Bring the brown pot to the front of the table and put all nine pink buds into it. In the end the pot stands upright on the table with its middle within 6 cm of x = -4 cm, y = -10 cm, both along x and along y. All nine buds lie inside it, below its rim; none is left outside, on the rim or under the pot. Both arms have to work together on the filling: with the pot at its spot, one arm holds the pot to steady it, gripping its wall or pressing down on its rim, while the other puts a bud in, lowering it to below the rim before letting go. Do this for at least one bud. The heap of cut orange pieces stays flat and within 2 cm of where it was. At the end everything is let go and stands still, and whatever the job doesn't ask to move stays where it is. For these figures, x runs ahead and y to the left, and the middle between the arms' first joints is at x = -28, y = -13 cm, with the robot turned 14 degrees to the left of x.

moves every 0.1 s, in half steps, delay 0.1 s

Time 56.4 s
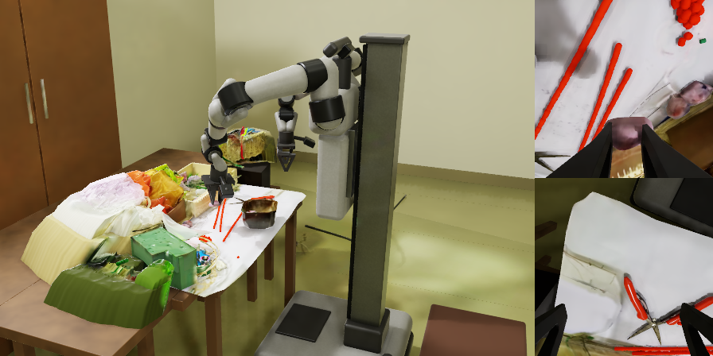C521 R514680758500600500499500400089e575581777 L456690691490599511406494467021e474585627

L628484560484552492490
L627490556488548492490
L607504541491536493490
L588512531493526494490
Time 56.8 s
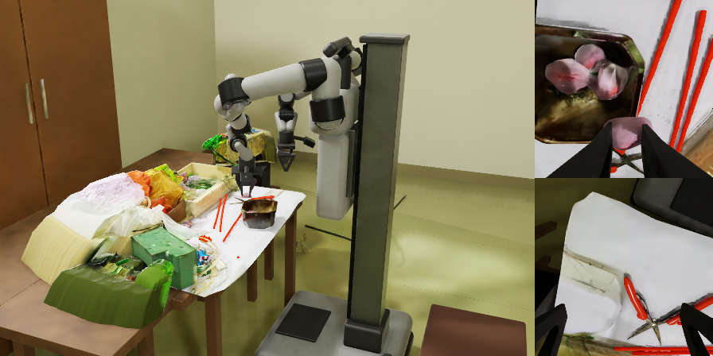C521 R514680758500600500499500400089e575581777 L483687703498600502400498504021e473585641

L552520516494514496490
L529524503497506497490e502510525
L511518495
L501506497
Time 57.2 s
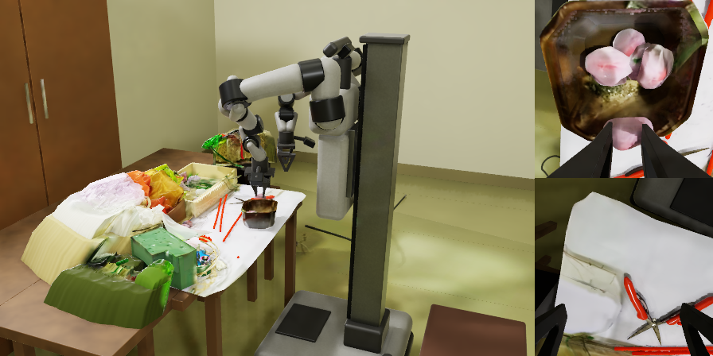C521 R514680758500600500499500400089e575581777 L490691705500600500401500511021e473587647

hold
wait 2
L499516498
L500532500
L501552497
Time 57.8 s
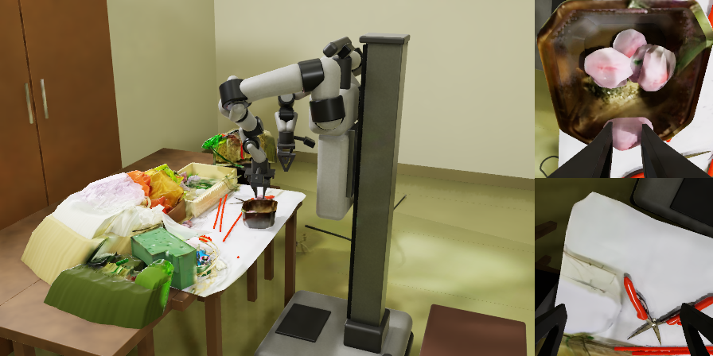C521 R514680758500600500499500400089e575581777 L489693706500600501400500510021e473589648

L503562497
L504548498500500500517
L504532498500500500517
L502516499500502500514
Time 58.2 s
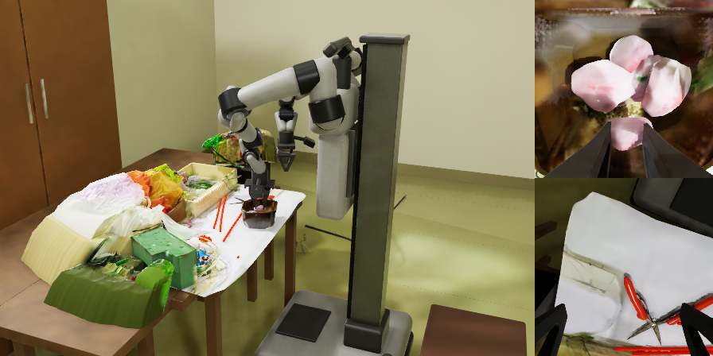C521 R514680758500600500499500400089e575581777 L490701706500600500400500509029e472594650

L498508496
L498504496
L500504496
L500504496
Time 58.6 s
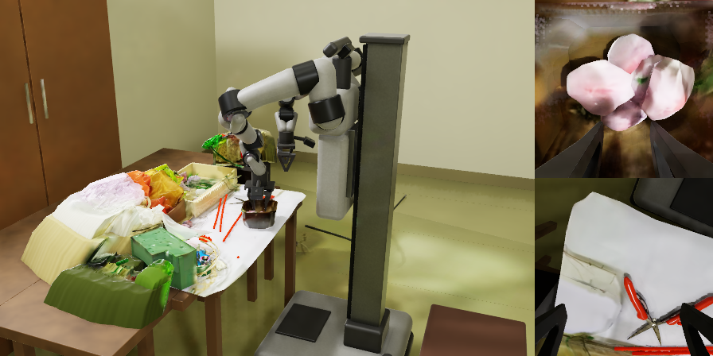C521 R514680758500600500499500400089e575581777 L489702706500600500401500510036e472595650

L501504497
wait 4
L500484500
L500470500
L497444499500496500500
L488424498501492502500
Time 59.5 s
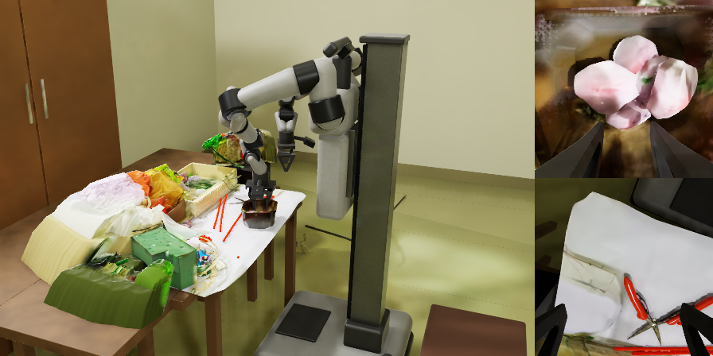C521 R514680758500600500499500400089e575581777 L491700705501600500401501510036e472593649

L452432489505470511500
L426450476506450515500
L391476460509436516500
L376488455511432517500
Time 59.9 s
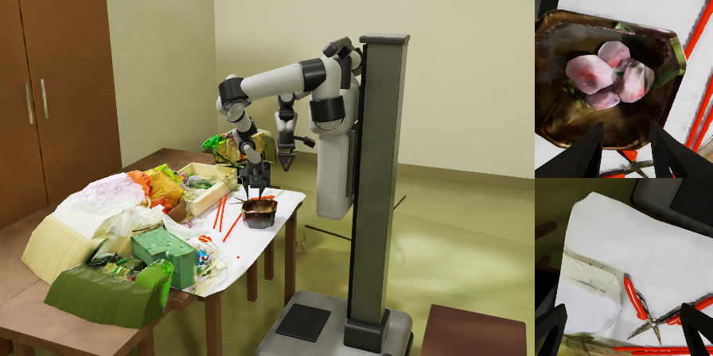C521 R514680758500600500499500400089e575581777 L481690702495600502401496486036e473585641

L368500452515428516500
L363506450518424517500
L365514449519426514500
L373522448519430510500
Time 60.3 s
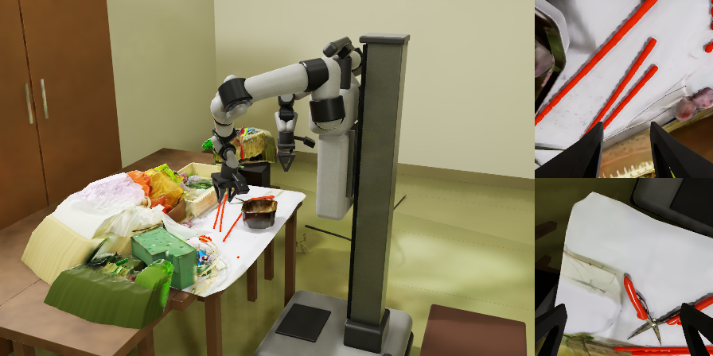C521 R514680758500600500499500400089e575581777 L456691694481598508421490440036e474584628

L384530459522432511500
L397536464523434510500
L429544475517454504500
L446546483510470503500
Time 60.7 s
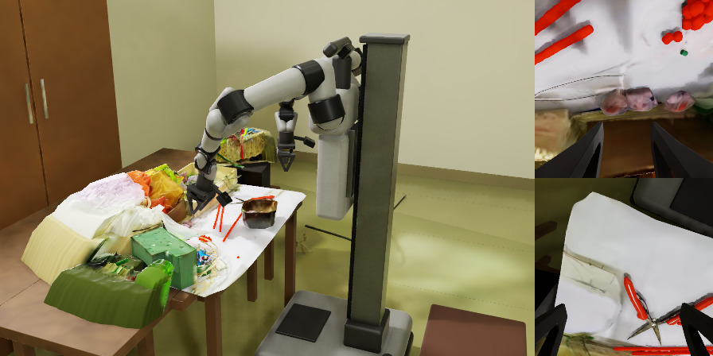C521 R514680758500600500499500400089e575581777 L431698685469594511458497409036e474591621

L471534499506486500500
L487522512
L496508512
L494498507
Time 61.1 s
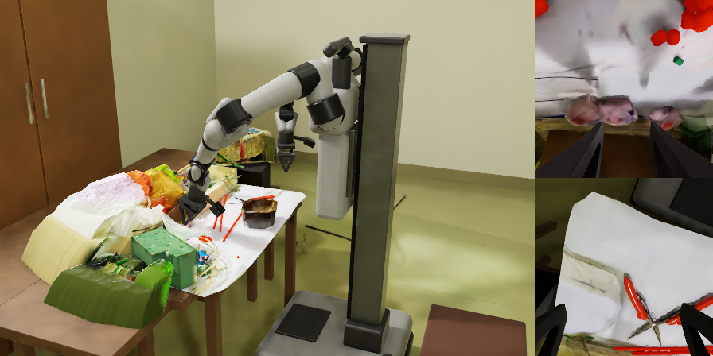C521 R514680758500600500499500400089e575581777 L428704684468594511464499407036e473596622

L496494506
L496494506
L495494504
L495494504
L497496503
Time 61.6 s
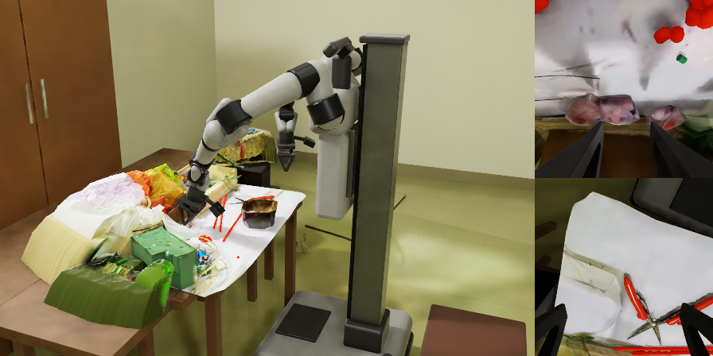C521 R514680758500600500499500400089e575581777 L427704685468594512465500406036e473597622

hold
hold
L495518504
L490536506
L494542507
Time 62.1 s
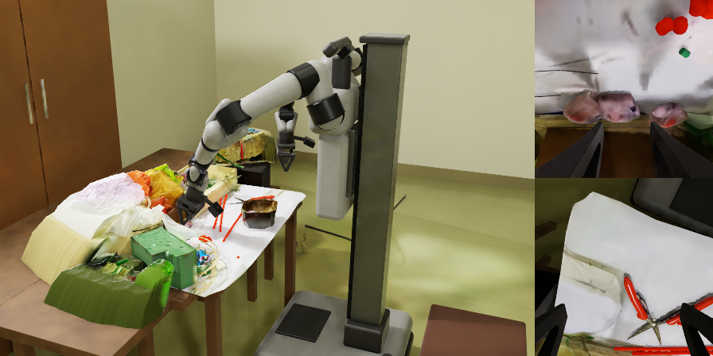C521 R514680758500600500499500400089e575581777 L426705685467594512465499406036e473598623

L499536509
L499518507500500500472
L502508504500500500472
L504506498500500500484
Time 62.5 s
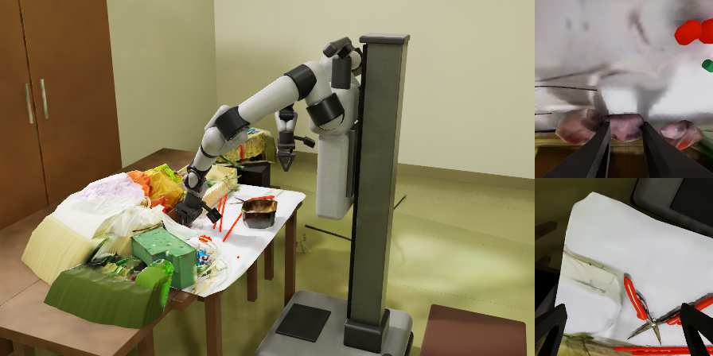C521 R514680758500600500499500400089e575581777 L424710687468594512464500407017e472602626

L504508494
L504508494
L504508494
L505508496
L505506496
L505506496
L505506496
L510488494499500498532
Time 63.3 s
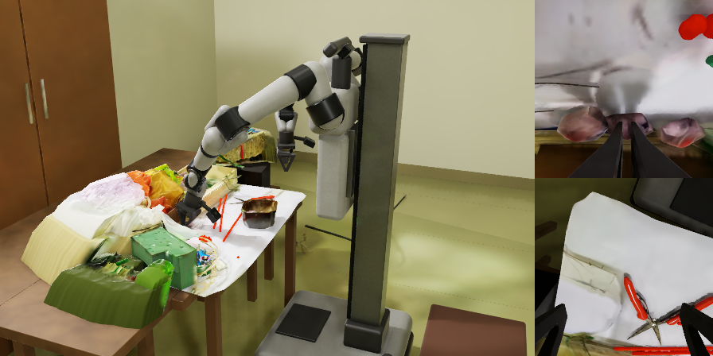C521 R514680758500600500499500400089e575581777 L424710687467594512464500407006e472602626

L518472491499500498532
L518462491497500499519
L505458491
L498472496
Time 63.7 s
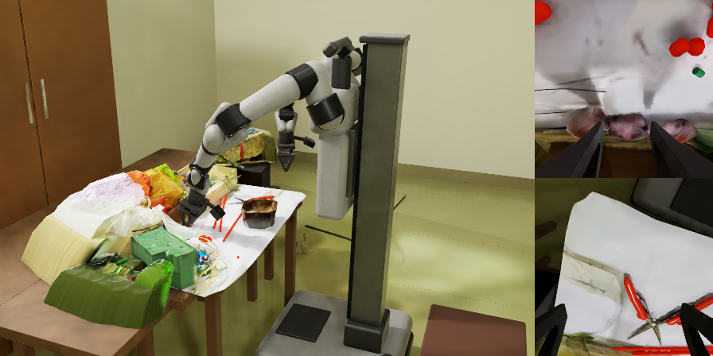C521 R514680758500600500499500400089e575581777 L427705686468594512464500407037e473599623

L503490497
L503498497
L503498497
L504498498
L503498497
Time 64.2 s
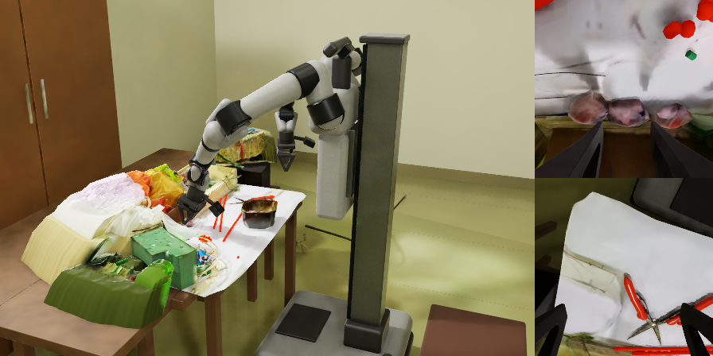C521 R514680758500600500499500400089e575581777 L427704686468594512464500407037e473597623

hold
hold
hold
hold
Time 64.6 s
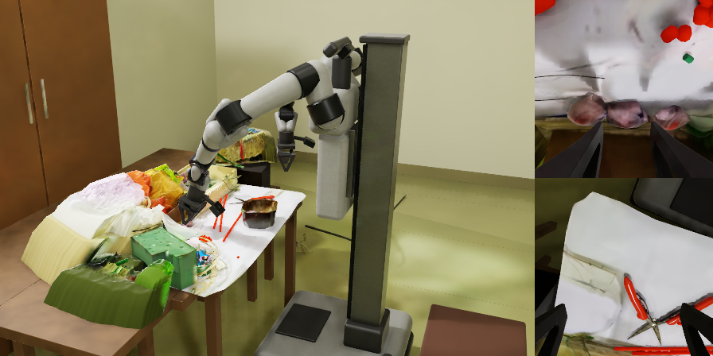C521 R514680758500600500499500400089e575581777 L428704686468594512464500407037e473597623

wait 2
L493512503
L484522504
L479530506
L486534514
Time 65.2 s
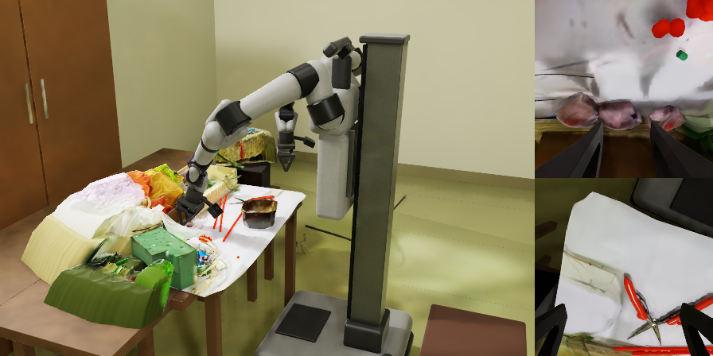C521 R514680758500600500499500400089e575581777 L425706684468594510465498406037e473599624

L491528515
L492522512
L493510509
L495502509
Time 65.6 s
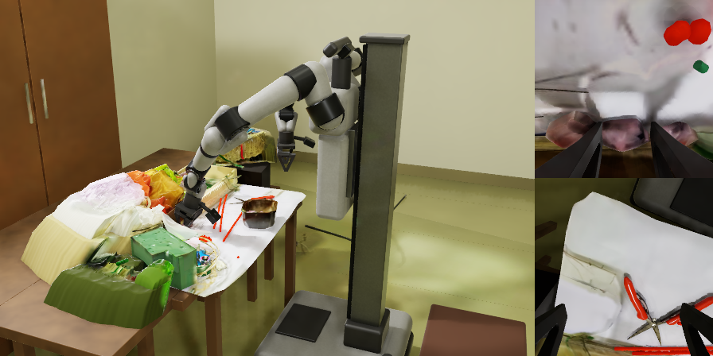C521 R514680758500600500499500400089e575581777 L424711685468594510465498406037e472603626

L497500508
L496502506
L496500506
L497500503
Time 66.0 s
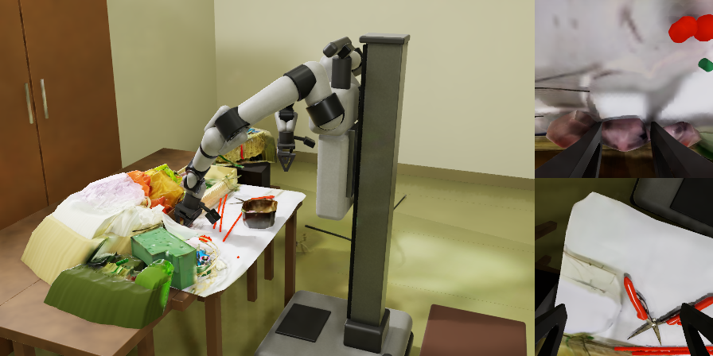C521 R514680758500600500499500400089e575581777 L423711686468594511464499407037e472603627

hold
hold
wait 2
L498502501501500502472
L498500501501500502472
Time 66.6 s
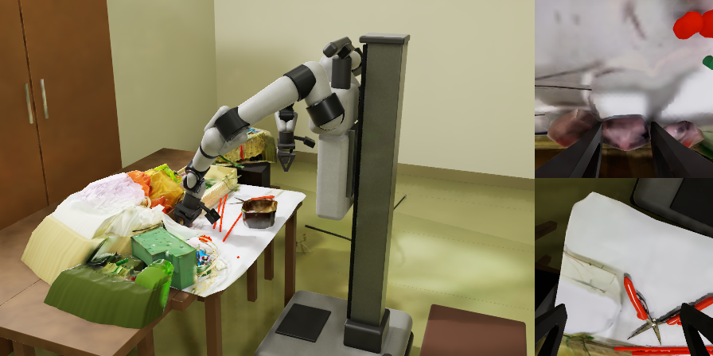C521 R514680758500600500499500400089e575581777 L423711686468594511464499407031e472603627

L500502500500500500484
L502502499500500500489
L500502500500500500489
L500502500500500500489
L506486498
L511472495
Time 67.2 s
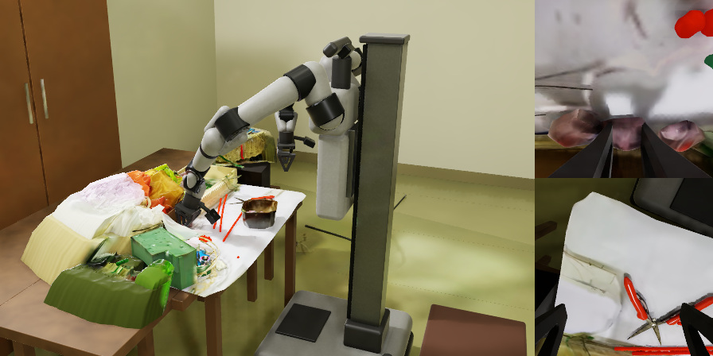C521 R514680758500600500499500400089e575581777 L423711687468594512464499407020e472602626

L535436495500496496490
L547408487500494494490
L578406496497488486490
L603422499494482481490
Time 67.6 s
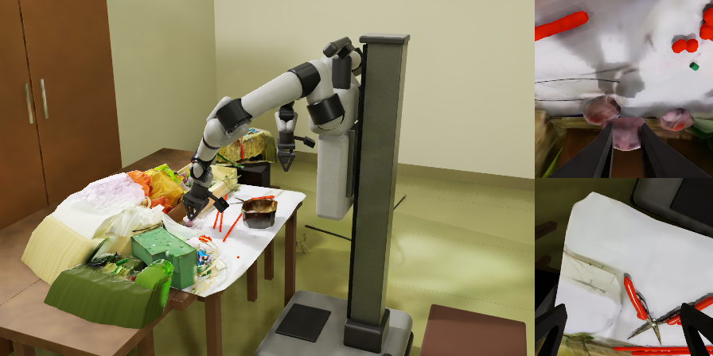C521 R514680758500600500499500400089e575581777 L435697687474596510468502405020e474594620

L627448511494484479490
L633464515494486481490
L635476514494486481490
L636478516494486481490
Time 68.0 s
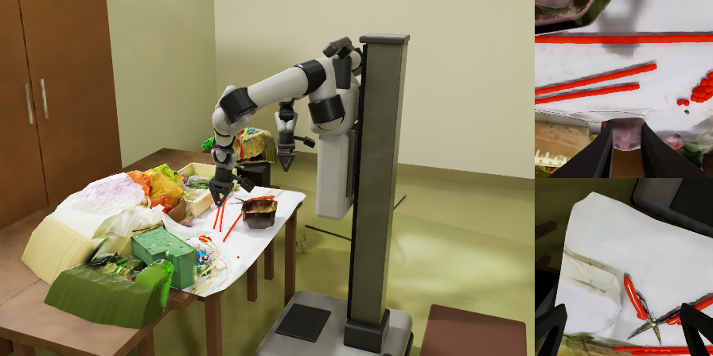C521 R514680758500600500499500400089e575581777 L462690690488599505479502402020e477587616

L628484517493486483490
L625490516493488483490
L604500516495492487490
L588508514496496491490
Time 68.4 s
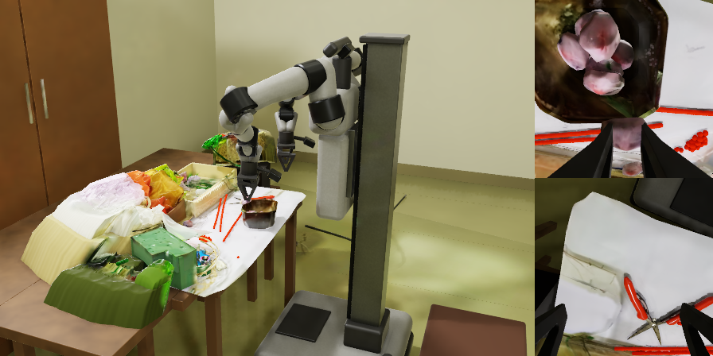C521 R514680758500600500499500400089e575581777 L483687694496600501489501401020e476588617

L557520503497498493490
L537520500
L513512499
L506504500
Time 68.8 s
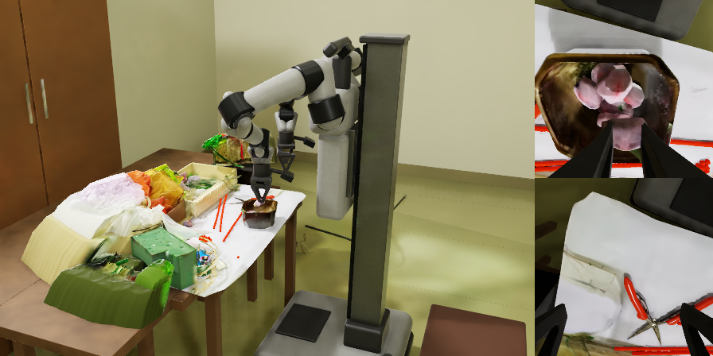C521 R514680758500600500499500400089e575581777 L491690695500600500490500400020e475591620

hold
hold
hold
hold
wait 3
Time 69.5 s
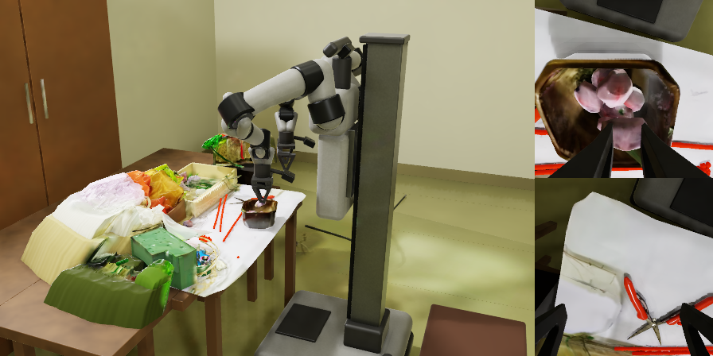C521 R514680758500600500499500400089e575581777 L492691695500600500490500401020e475592620

hold
L502514499
L504530498
L506546500
L506554500
L505542502499500498519
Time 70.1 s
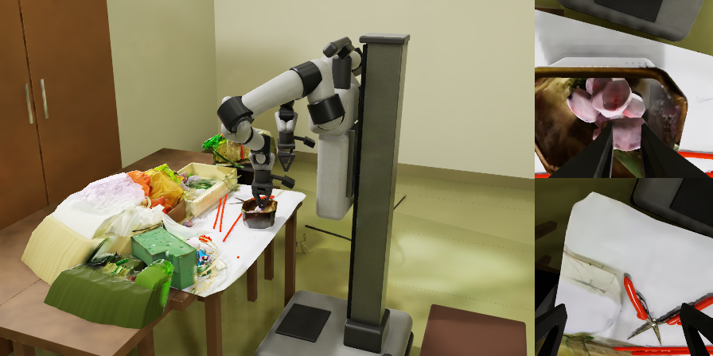C521 R514680758500600500499500400089e575581777 L492698695499600500490500401020e474596622

L505528502500500500519
L503512503502500499515
L504506498
hold
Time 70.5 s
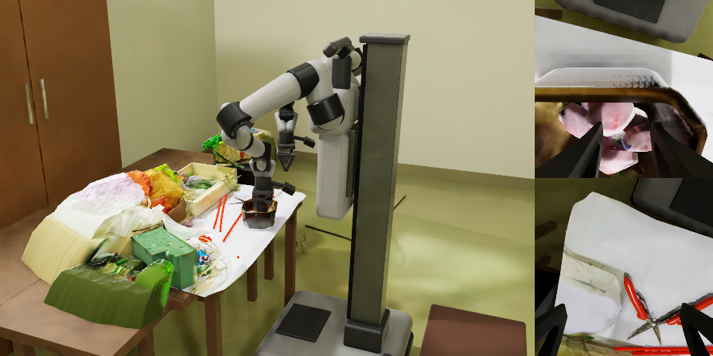C521 R514680758500600500499500400089e575581777 L492702695499600500490500401038e474599623

hold
hold
L502484499
L500466500
L494442500501502502500
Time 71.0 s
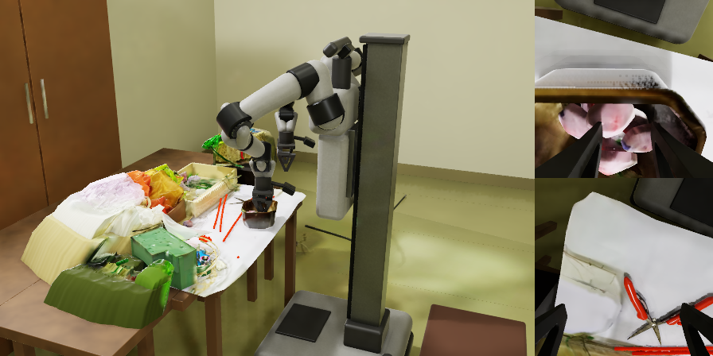C521 R514680758500600500499500400089e575581777 L493700694501600500490500400038e474597622

L479426502502504506500
L430438503505510513509
L393460498506514519509
L358486495505512524505
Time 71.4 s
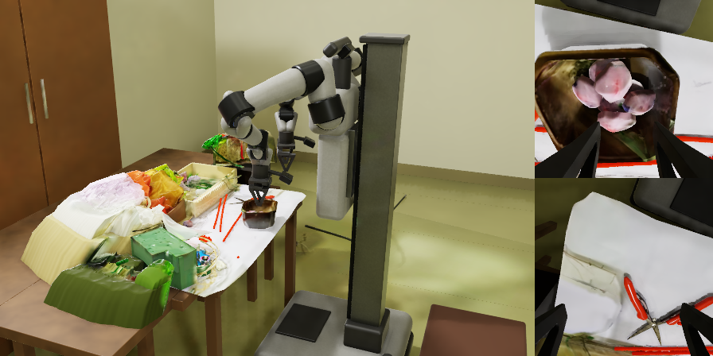C521 R514680758500600500499500400089e575581777 L487690695497600502484501401043e475590619

L349500495505512524500
L347510495505514524500
L354516497505514522500
L368526504505514522500
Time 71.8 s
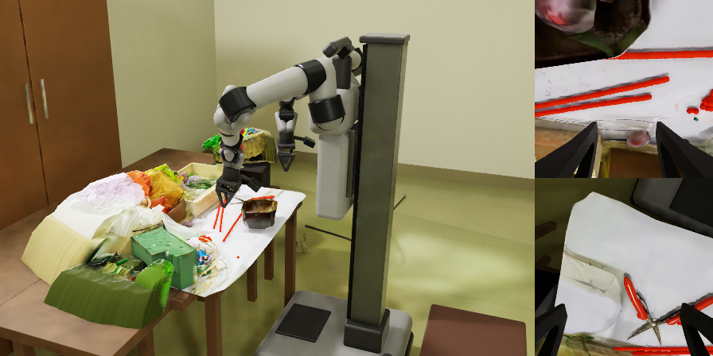C521 R514680758500600500499500400089e575581777 L452692692478597507474501404045e475589620

L383536511506518521500
L418548510503514514500
L437548510501508508500
L470538517502506504500
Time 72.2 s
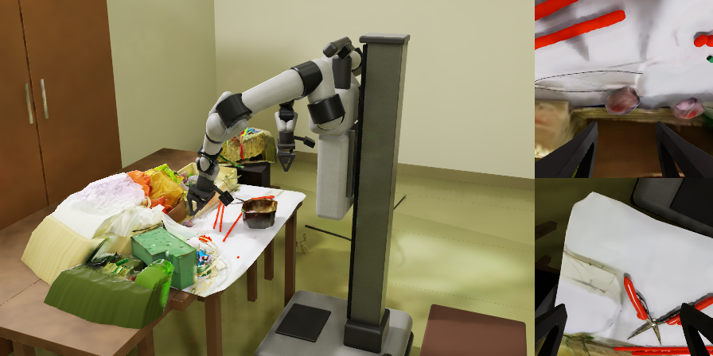C521 R514680758500600500499500400089e575581777 L432700692468594511466499406045e473594624

L489526515
L498510512
L495500509
L495494509
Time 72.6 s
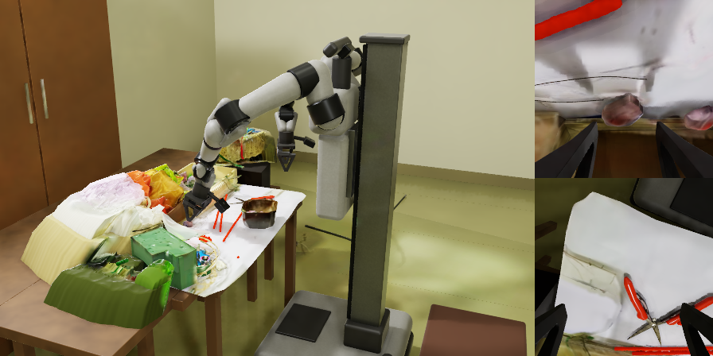C521 R514680758500600500499500400089e575581777 L431704693468594511464499407045e472598627

L496496506
L499496507
L498496505
L500496504
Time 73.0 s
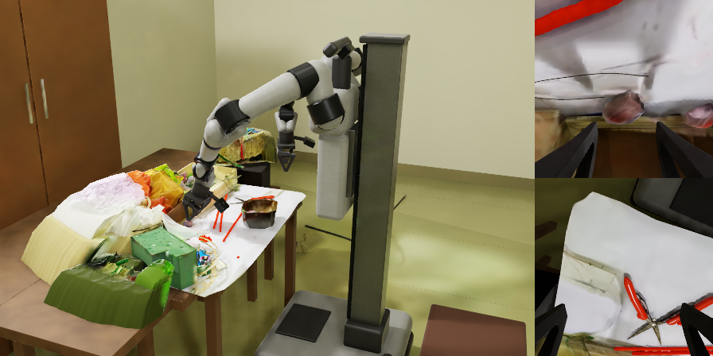C521 R514680758500600500499500400089e575581777 L430704694468594512464499407045e472598627

L499498503
hold
L495518504500500500505
L490536506500500500505
L493542505
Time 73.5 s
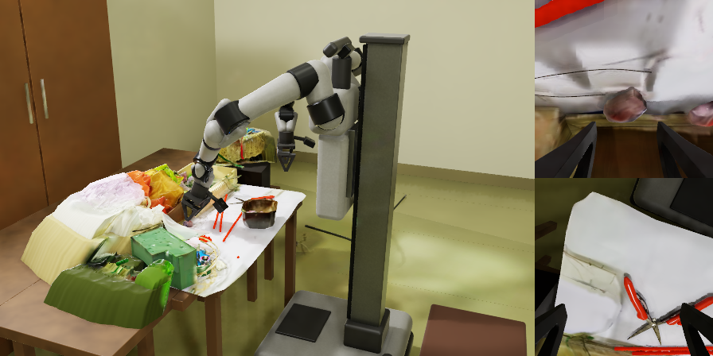C521 R514680758500600500499500400089e575581777 L428707695467594512464499407049e472600629

L498536505
L498518505502500499460
L499506503500500500460
L498500501500500500473
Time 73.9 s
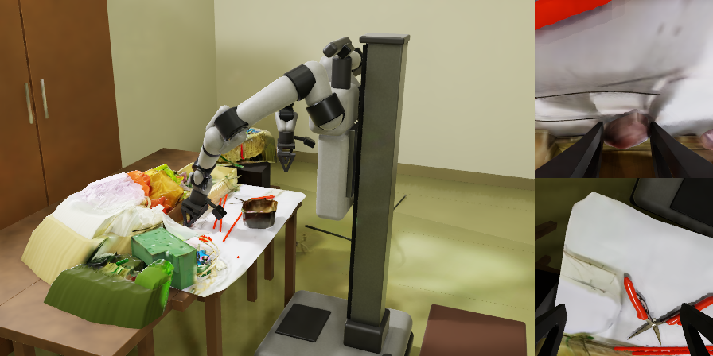C521 R514680758500600500499500400089e575581777 L428711696468594512464500407020e471604631

L497502499500498500490
L497500497500498500490
L499500498500500500490
hold
L505486496
L509470494
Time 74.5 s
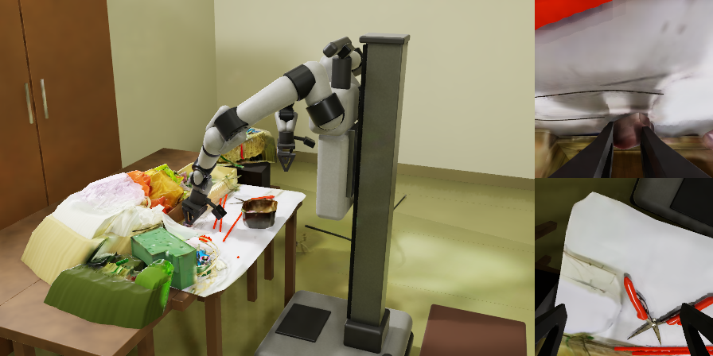C521 R514680758500600500499500400089e575581777 L428711696468594512464500407020e471602630

L536438494498496496490
L551412488497494493490
L586414493497488486490
L603428493494482481490
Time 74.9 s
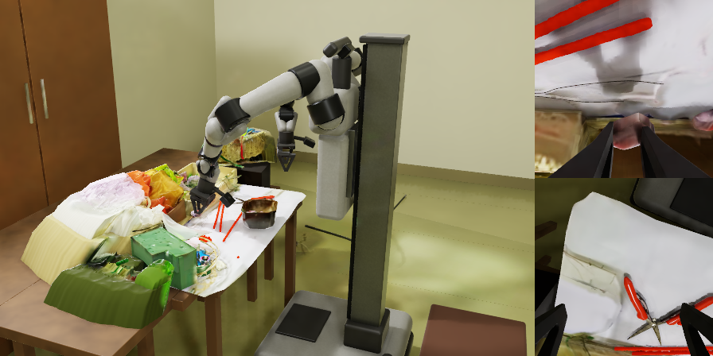C521 R514680758500600500499500400089e575581777 L439697696473596510468501405020e473594625

L630454501495484476490
L633470504495486478490
L640480505494486479490
L640480510494486481490
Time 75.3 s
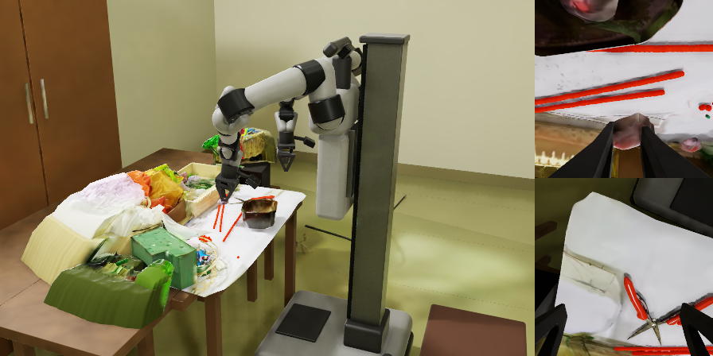C521 R514680758500600500499500400089e575581777 L466689698488599505480503402020e475589621

L630486512493486483490
L627494509493488483490
L608504510495492487490
L594514507495496489490
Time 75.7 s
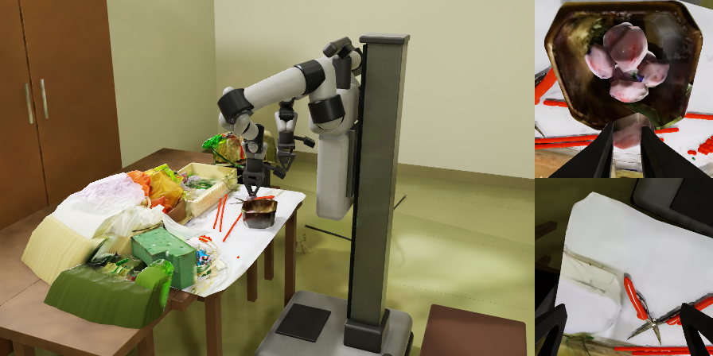C521 R514680758500600500499500400089e575581777 L488687700496600501489501401020e474590623

L558520500497498493490
L536520498
L516514498
L510506498
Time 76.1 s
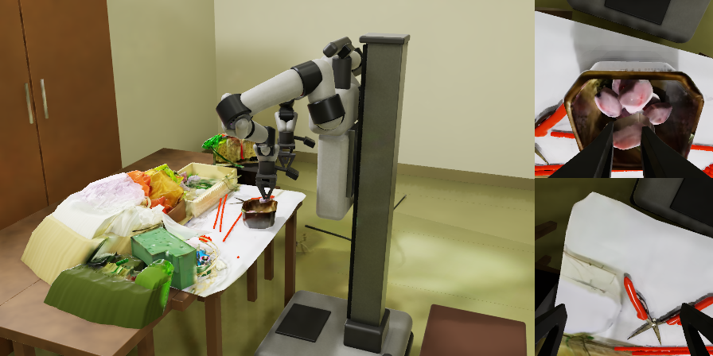C521 R514680758500600500499500400089e575581777 L496690701499600500490500400020e473594625

L504502498
L503502497
L503502497
L503502497
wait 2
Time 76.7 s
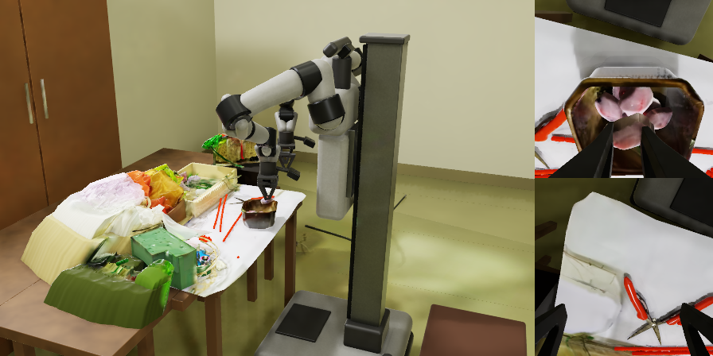C521 R514680758500600500499500400089e575581777 L496690701500600500490500401020e473595626

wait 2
L502514499
L503528501
L504546500
L503554501
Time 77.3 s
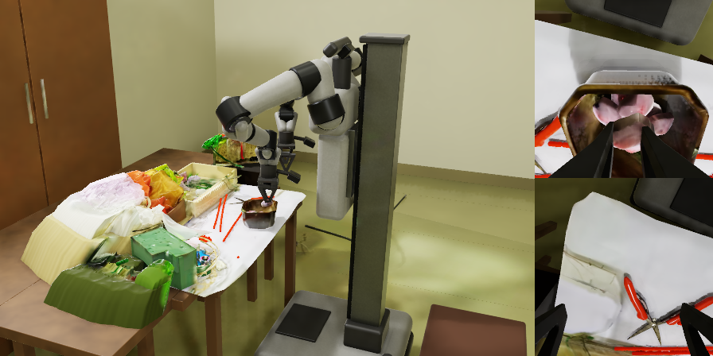C521 R514680758500600500499500400089e575581777 L497695700499600500490500400020e473597627

L503544501499500498517
L503530503499500498517
L502512504500502500513
L503506501
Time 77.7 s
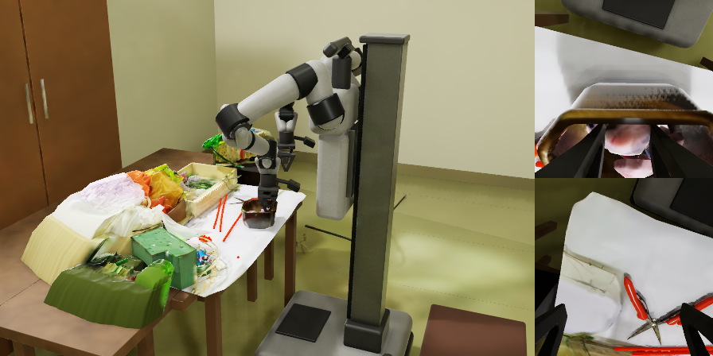C521 R514680758500600500499500400089e575581777 L497701700500600500490500400034e472601629

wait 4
L500484500
L500466500
L492440497
L476424495501500502500
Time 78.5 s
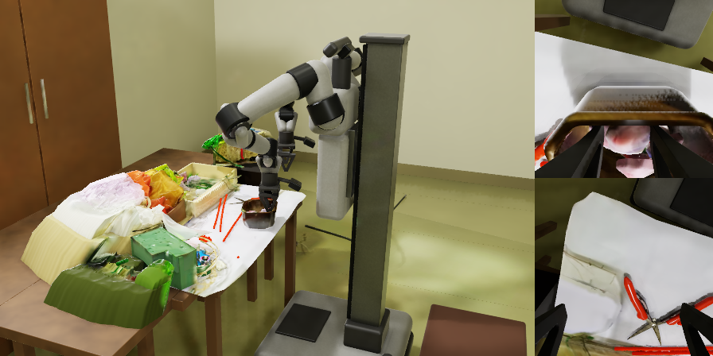C521 R514680758500600500499500400089e575581777 L498697700501600500489500401035e473598627

L427438480505504511511
L392460464504510516511
L361484451506510519507
L345496453506508521500
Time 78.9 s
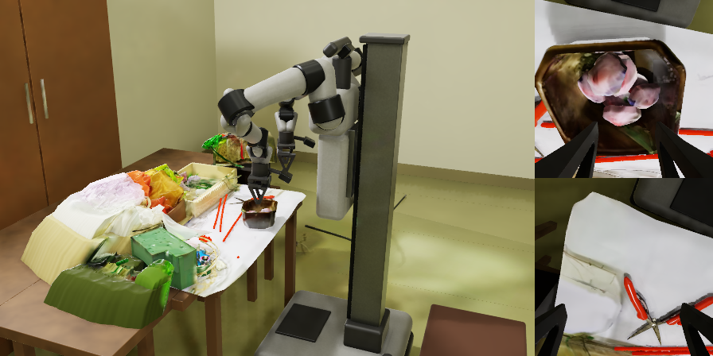C521 R514680758500600500499500400089e575581777 L485689696495600502482502402045e475589620

L348504450504510520500
L353506452504512520500
L356506453504512520500
L356510453504510520500
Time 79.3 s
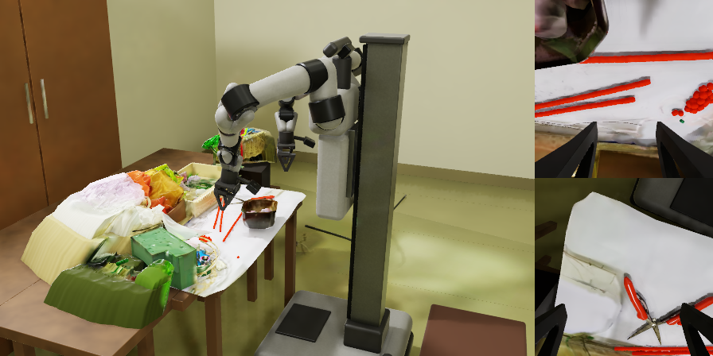C521 R514680758500600500499500400089e575581777 L452692685480598507472501404046e477586616

L365520460503510518500
L377532464505510517500
L414546481502508510500
L438550495502506506500
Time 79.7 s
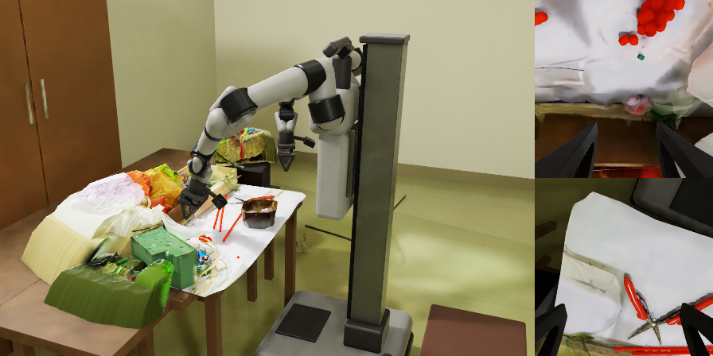C521 R514680758500600500499500400089e575581777 L426698675468594510466499406046e476589617

L468540511
L485528510
L495512509
L495500509
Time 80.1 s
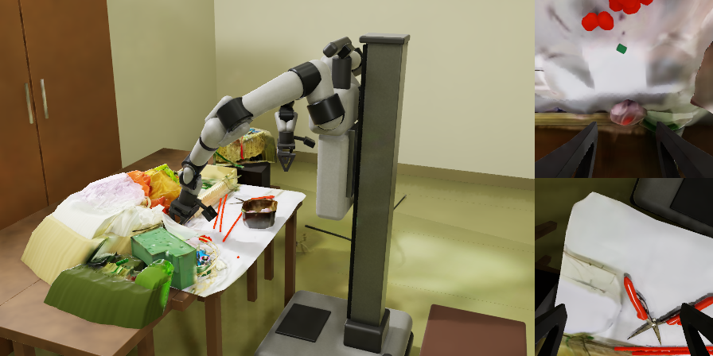C521 R514680758500600500499500400089e575581777 L422704676468594511464499407046e474595620

L496494506
L496494506
L495494504
L495494504
L497496503
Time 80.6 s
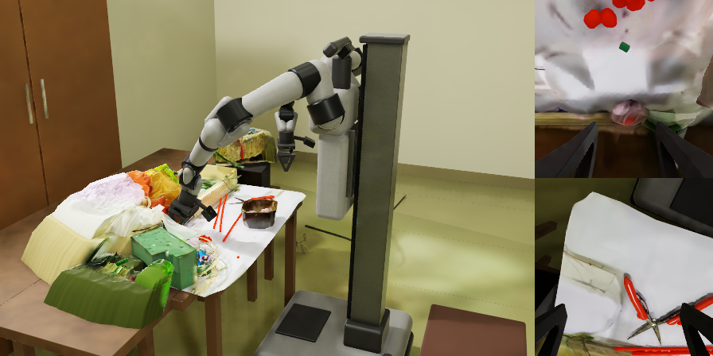C521 R514680758500600500499500400089e575581777 L422704676468594512464500407046e474595621

hold
hold
L497512499501500502500
L495526498502500504500
L493536499502500504500
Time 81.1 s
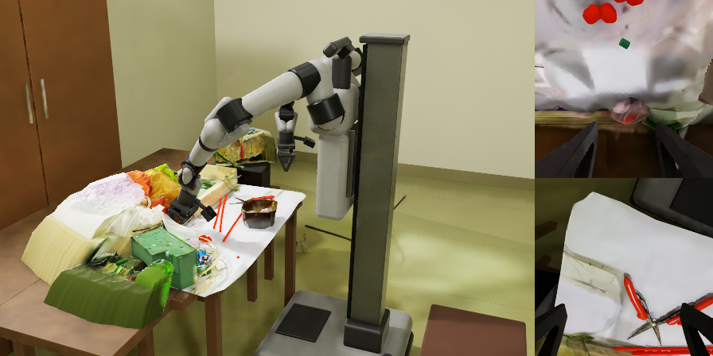C521 R514680758500600500499500400089e575581777 L421706676467594512464499407046e473597621

L494536500502500504500
L490524506
L489516509
L492506507
